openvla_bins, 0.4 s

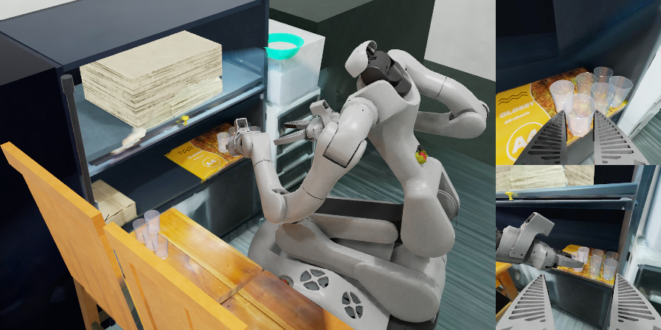R 127 -117 2100, -86 13 49, 36 -52 77, 119. L -48 -74 2196, -19 -1 98, 97 -15 18, 48. Camera 1256, 0 -83 -56

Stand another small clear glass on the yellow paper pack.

128 128 128 128 128 128 253 128 128 128 128 128 128 93
